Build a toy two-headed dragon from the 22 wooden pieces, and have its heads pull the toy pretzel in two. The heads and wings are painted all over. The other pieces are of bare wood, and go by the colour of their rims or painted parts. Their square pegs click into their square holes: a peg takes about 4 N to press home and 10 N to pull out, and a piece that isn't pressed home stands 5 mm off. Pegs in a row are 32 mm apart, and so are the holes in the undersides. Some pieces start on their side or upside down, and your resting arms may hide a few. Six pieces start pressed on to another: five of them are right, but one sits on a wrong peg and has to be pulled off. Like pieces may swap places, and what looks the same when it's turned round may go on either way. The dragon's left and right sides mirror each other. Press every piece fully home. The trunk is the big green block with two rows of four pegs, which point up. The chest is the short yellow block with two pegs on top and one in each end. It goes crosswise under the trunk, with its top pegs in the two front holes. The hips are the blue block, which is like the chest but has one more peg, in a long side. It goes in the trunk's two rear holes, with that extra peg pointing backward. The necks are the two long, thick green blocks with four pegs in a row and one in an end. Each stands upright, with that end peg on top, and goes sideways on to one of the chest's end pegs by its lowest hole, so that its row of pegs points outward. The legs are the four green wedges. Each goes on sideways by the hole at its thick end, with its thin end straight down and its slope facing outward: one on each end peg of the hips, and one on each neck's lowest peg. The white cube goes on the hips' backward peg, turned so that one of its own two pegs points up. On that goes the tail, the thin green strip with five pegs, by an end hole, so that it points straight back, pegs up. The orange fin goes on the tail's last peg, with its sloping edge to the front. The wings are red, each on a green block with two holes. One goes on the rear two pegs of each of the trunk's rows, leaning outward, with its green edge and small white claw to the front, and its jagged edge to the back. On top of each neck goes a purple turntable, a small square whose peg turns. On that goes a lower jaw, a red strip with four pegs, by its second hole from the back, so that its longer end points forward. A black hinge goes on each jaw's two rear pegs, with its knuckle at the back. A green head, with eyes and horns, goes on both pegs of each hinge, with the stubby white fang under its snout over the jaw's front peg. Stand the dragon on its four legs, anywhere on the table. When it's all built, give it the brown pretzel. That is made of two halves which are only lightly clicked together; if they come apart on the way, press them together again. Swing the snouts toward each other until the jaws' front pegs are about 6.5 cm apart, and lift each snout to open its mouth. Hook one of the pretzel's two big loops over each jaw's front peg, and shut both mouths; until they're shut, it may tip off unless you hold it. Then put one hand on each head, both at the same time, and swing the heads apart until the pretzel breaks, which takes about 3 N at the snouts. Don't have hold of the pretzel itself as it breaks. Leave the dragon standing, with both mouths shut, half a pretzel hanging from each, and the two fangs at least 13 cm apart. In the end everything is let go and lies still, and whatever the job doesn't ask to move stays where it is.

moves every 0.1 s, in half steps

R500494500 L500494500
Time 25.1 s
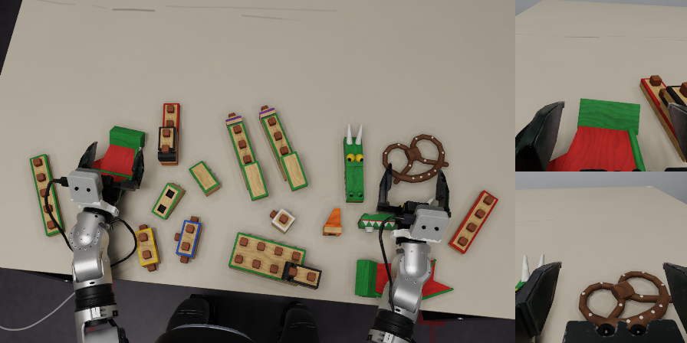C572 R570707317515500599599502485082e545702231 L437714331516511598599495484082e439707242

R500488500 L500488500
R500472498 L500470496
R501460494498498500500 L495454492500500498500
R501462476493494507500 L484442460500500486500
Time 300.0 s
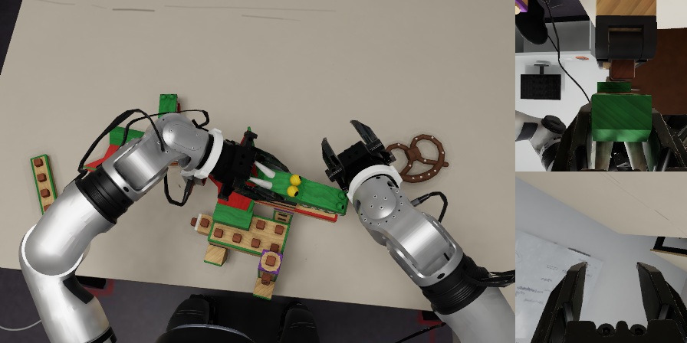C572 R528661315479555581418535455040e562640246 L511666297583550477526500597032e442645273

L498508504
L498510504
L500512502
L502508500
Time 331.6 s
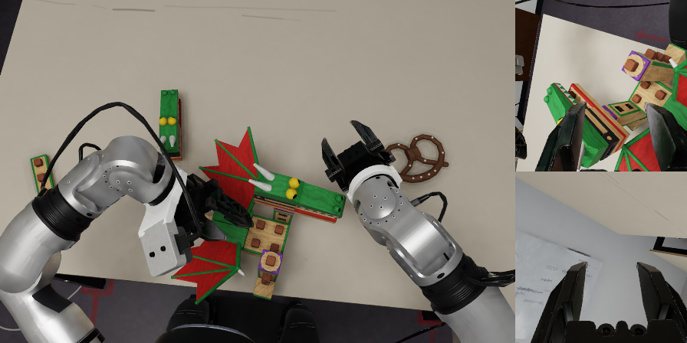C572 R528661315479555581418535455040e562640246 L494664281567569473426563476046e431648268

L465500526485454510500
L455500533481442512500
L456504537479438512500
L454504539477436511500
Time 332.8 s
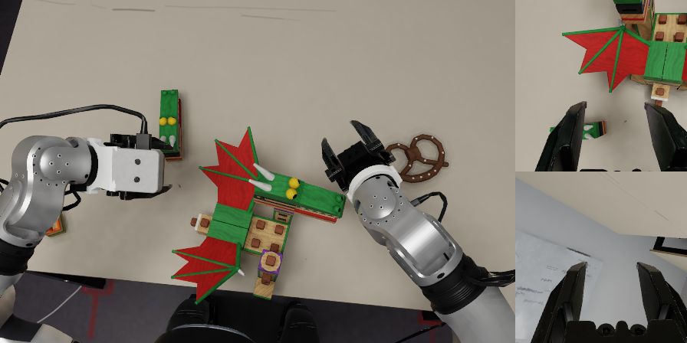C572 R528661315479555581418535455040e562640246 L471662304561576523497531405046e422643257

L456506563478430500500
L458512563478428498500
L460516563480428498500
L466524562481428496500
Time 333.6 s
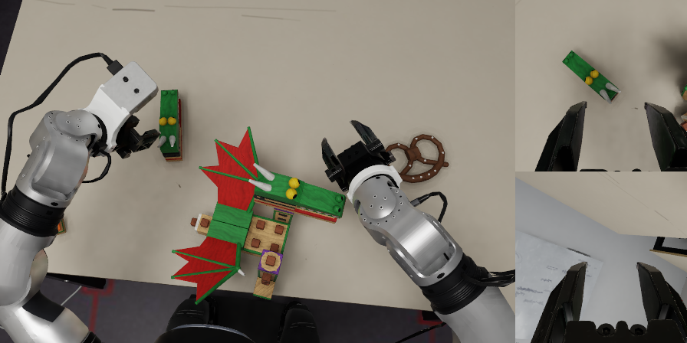C572 R528661315479555581418535455040e562640246 L460671323534582547568513428046e430642265

L490542537497446494500
L495538527501458494500
L501532524503464494500
L504530522505468493500
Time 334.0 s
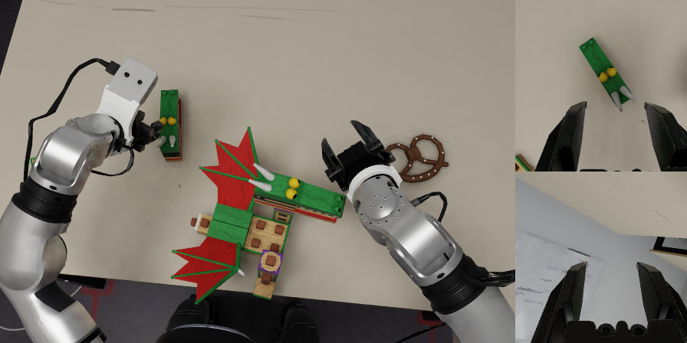C572 R528661315479555581418535455040e562640246 L458681330519582554587511452046e432649270

L506532521507468491500
L508536521509468491500
L511534523511468491500
L513550527513460489500
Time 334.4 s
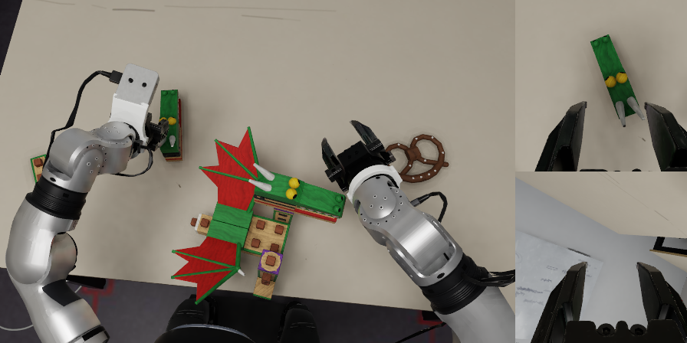C572 R528661315479555581418535455040e562640246 L457688333511580559595510470046e432656272

L514566533516454484500
L514576533518450482500e515598504
L514572535522452482500e526600501
L507538531521468488500
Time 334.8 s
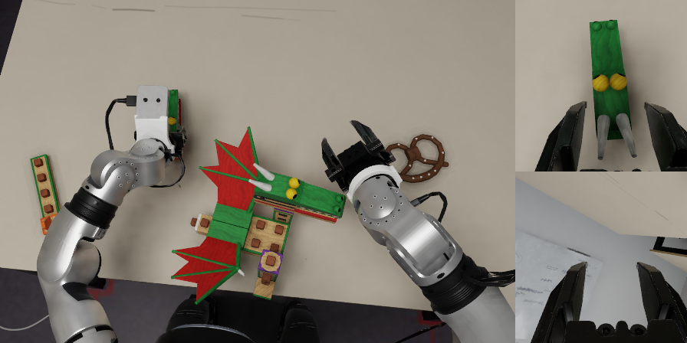C572 R528661315479555581418535455040e562640246 L460708336499576565600501499046e435673272

L493502529518482496500
L496488517510494501500
L499494508
L502492504
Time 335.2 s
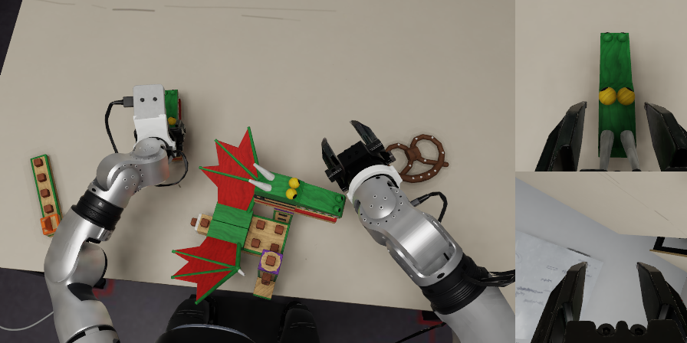C572 R528661315479555581418535455040e562640246 L459708339496573568600500506046e436675272

L504492504
L504492504
L504492504
L504492504
L504494502
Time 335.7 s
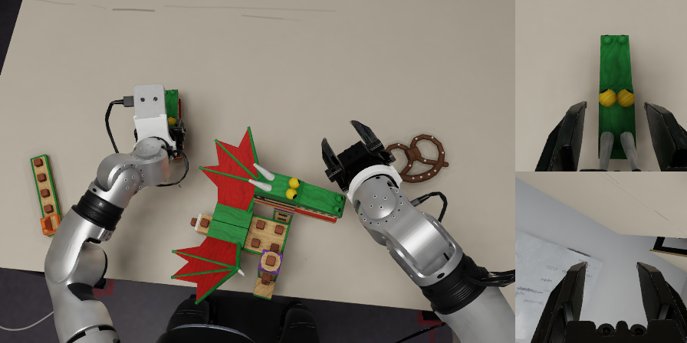C572 R528661315479555581418535455040e562640246 L459707339495573569600501505046e436675272

L502496502
hold
hold
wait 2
L500508504502500498500
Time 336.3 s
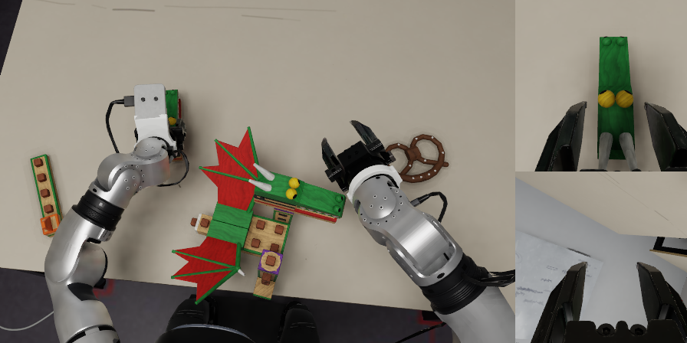C572 R528661315479555581418535455040e562640246 L460707339496572569600501505046e436676272

L501518508504500496500
L499528506
L496532502
L496528500
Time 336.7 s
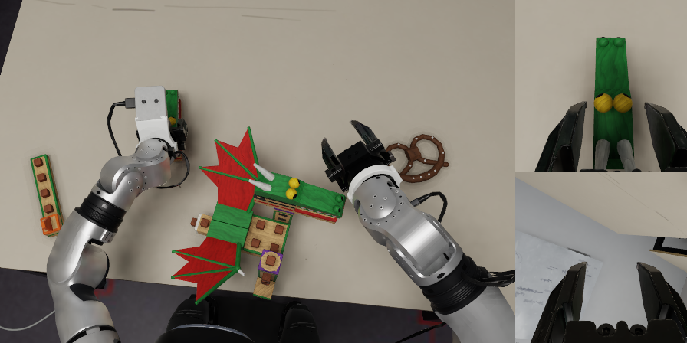C572 R528661315479555581418535455040e562640246 L460710341498571571600498505046e436677272

L498522500
L496522500e508518497
L496526500e508518497
L494520501
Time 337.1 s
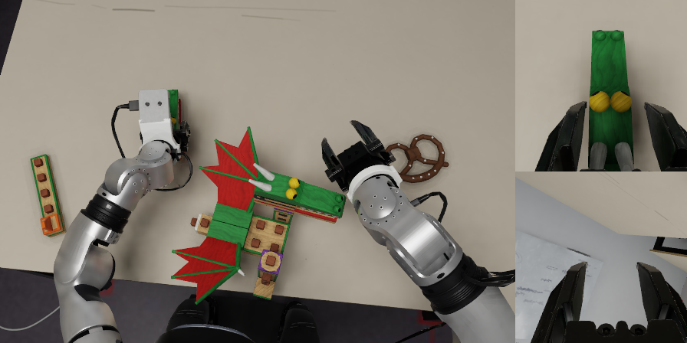C572 R528661315479555581418535455040e562640246 L461713341498571571600498504046e438679272

L492512501
L496514498
L498512498
L496510496
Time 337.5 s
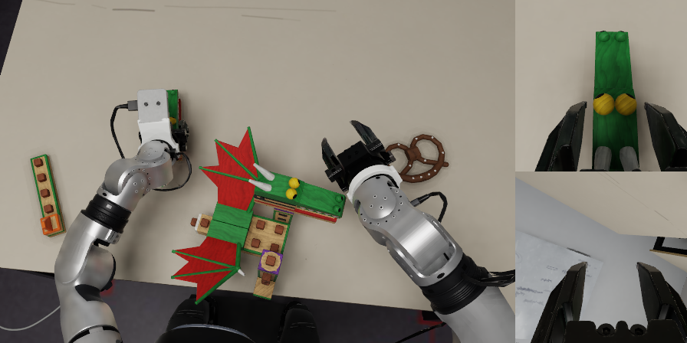C572 R528661315479555581418535455040e562640246 L460714341497570571600499505046e438680271

L498510496498498502460
L498508496498498502460
L498508496498500502468
L500508496498500500469
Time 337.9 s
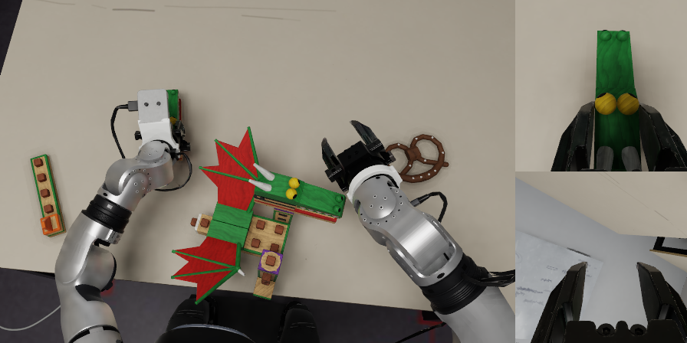C572 R528661315479555581418535455040e562640246 L460714341497570571600499506032e438680271

L500506496498500500469
L498506496498500500469
L500506496
L498506496
L498506496
L498506498
L498506498
L498504498
L498504498
L498504498
L498498498
L498492498
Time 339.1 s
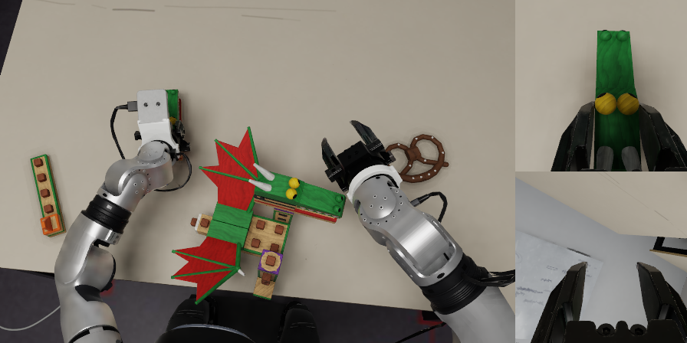C572 R528661315479555581418535455040e562640246 L460714341497570571600498506032e437680271

L500474498500502500490
L500456496502504500490
L501436492511522493490
L507416491520538484490
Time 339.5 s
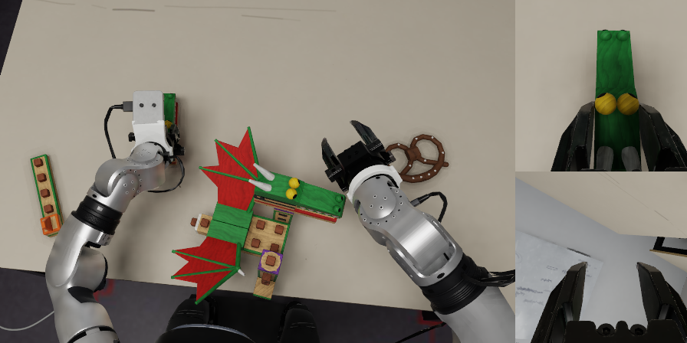C572 R528661315479555581418535455040e562640246 L457711339501572570600500499032e434678270

L511412489528550479490
L520420482528556477490
L516426482530556479490
L511426487532552480490
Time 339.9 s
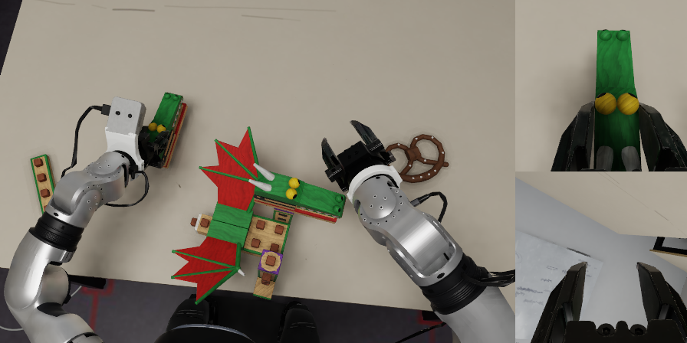C572 R528661315479555581418535455040e562640246 L457704334527565571595491471032e424674264

L511426489534552480490
L509426487534550480490
L504424485536552482490
L500424484536552482490
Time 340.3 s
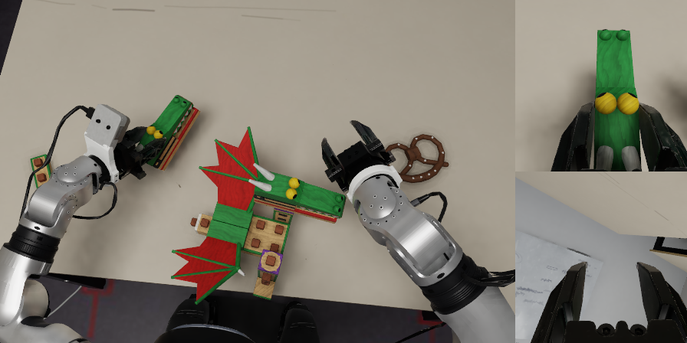C572 R528661315479555581418535455040e562640246 L458696329558550564578486440032e419671258

L494424483538552484490
L491426477537552484490
L489428469537554486490
L484428463537554486490
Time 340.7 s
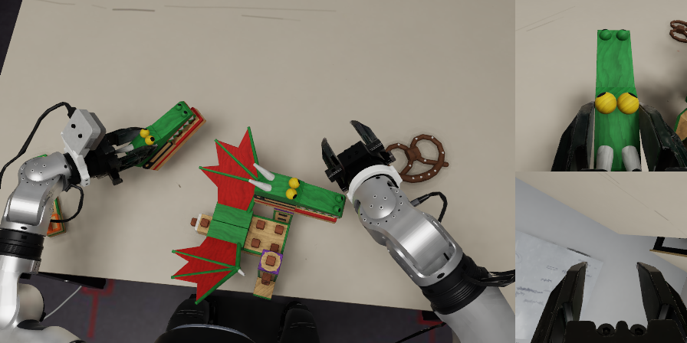C572 R528661315479555581418535455040e562640246 L458689324578537550557488419032e418671257

L481424454537556488490
L482420446537560490490
L494422422528556499490
L501430401517550508490
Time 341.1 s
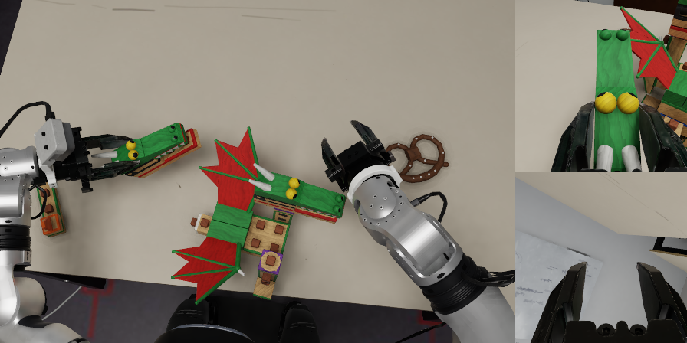C572 R528661315479555581418535455040e562640246 L454679312593528523524499403032e418668257

L533440396508538517490
L564444405502530518490
L593452412500524522490
L607456414499524526490
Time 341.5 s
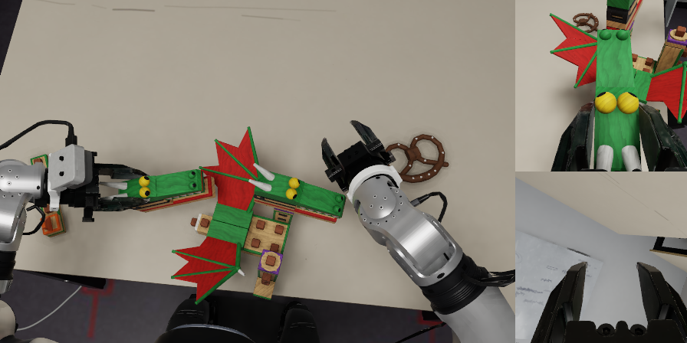C572 R528661315479555581418535455040e562640246 L462673298591540508509499400032e414661250

L595464433502522520490
L573474452502516516490
L555482466501512510490
L553480470503512510490
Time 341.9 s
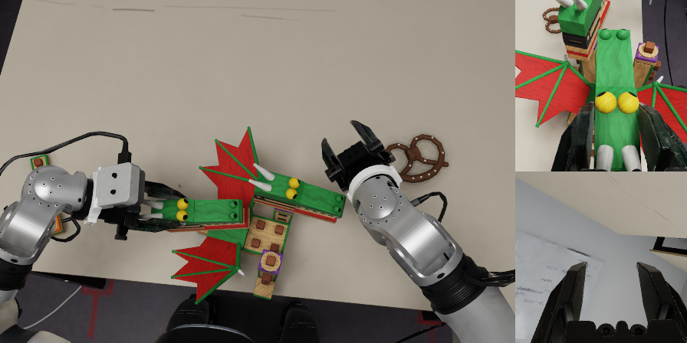C572 R528661315479555581418535455040e562640246 L476669288586551498498499400032e415658253

L553482470503512510490
L553482470503512510490
L557482468503512512490
L563482467503514512490
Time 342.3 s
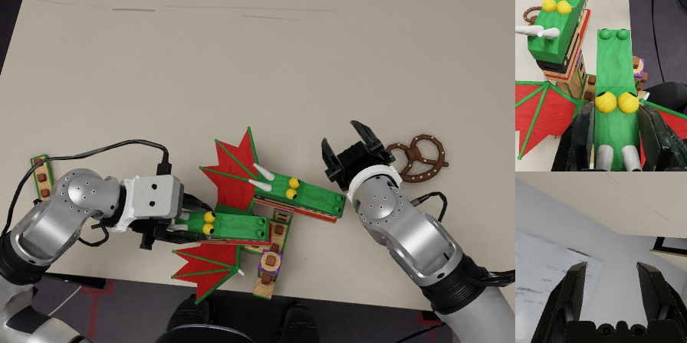C572 R528661315479555581418535455040e562640246 L485667283581558492491499400032e420657260

L567480467503516512490e556484556
L567482467501516514490
L567480469503516512490
L564478475505514512490
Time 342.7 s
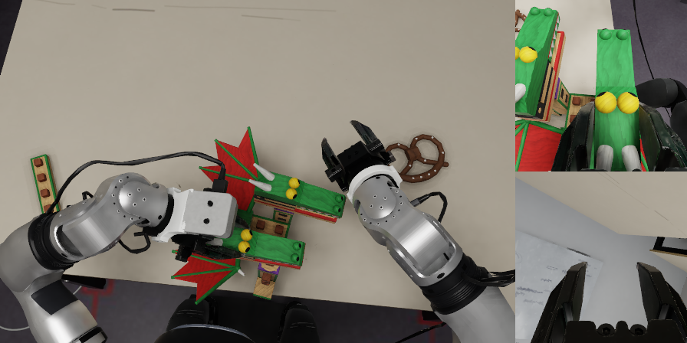C572 R528661315479555581418535455040e562640246 L498665276573567483479498402032e432653270

L562486473501514510490
L560488475501512510490
L539496486500508504490
L518500496
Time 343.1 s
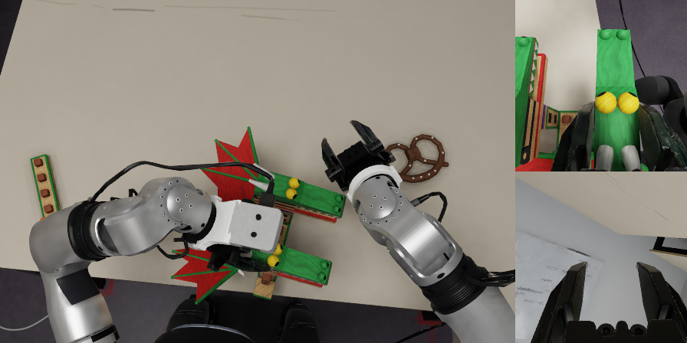C572 R528661315479555581418535455040e562640246 L506666272566572478473496404032e441649275

L506496501
L506490499503502494490
L506486497503502494490e495490494
L506486497503502494490e495490494
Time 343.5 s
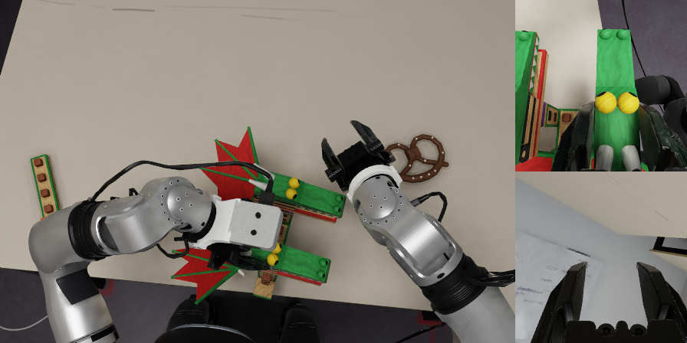C572 R528661315479555581418535455040e562640246 L506667273566572478474495404032e441650275

L506486497503502494490
L508486497503504494490
L506486499503502494490
L504490500
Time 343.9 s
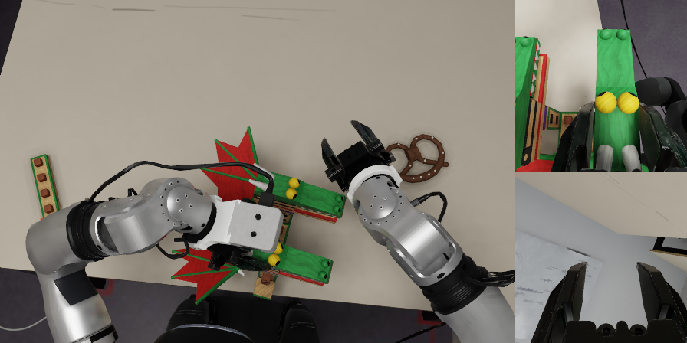C572 R528661315479555581418535455040e562640246 L507666273567571479473497404032e441649274

L502494500
L502496500
hold
hold
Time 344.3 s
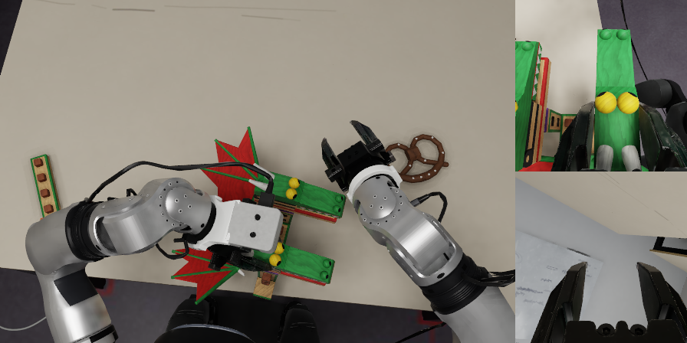C572 R528661315479555581418535455040e562640246 L507665273568570479473498404032e441649274

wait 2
L498502502
L498504502500500502490
L498506504
L498508504500500504490
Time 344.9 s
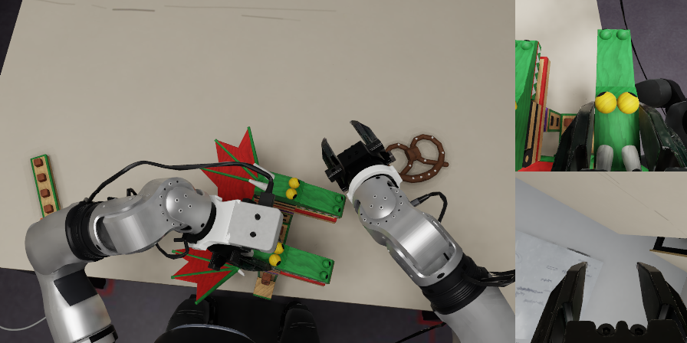C572 R528661315479555581418535455040e562640246 L507666272568570478472497404032e441649274

L498508504
L499510506
L498508504
L498510502
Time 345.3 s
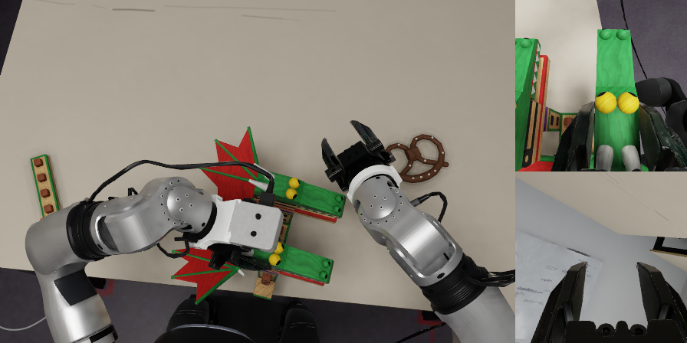C572 R528661315479555581418535455040e562640246 L507666273567571478472497404032e440649274

L498508502
L498508502e494494497
L498506502e493492495
L500508500
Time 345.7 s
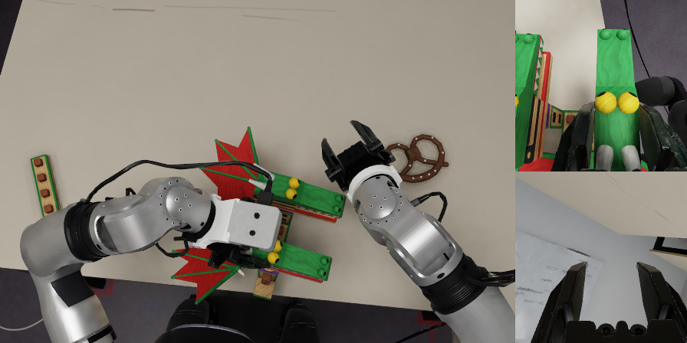C572 R528661315479555581418535455040e562640246 L506667273567571479473498404032e440649274

L502508496
L500508498
L500510498
L498512498
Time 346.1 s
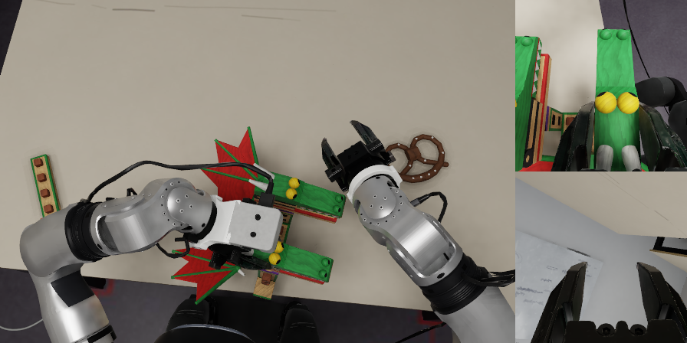C572 R528661315479555581418535455040e562640246 L507667273568571479472498404032e439649274

L498512498
L498510500
L496510500
L496510500
L498510500
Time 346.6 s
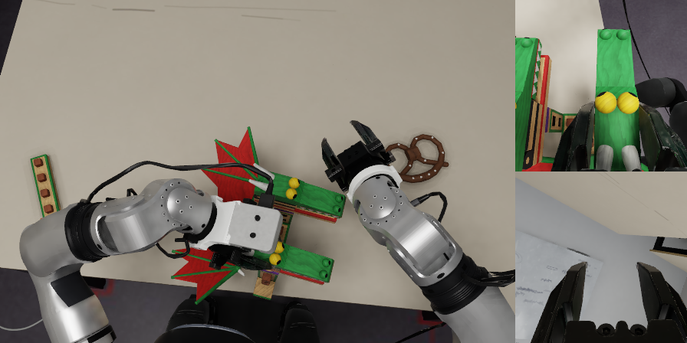C572 R528661315479555581418535455040e562640246 L507667273568570479472498404032e439649274

L498510500
L498508500
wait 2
L498506500498500502490
L496514500496498504490
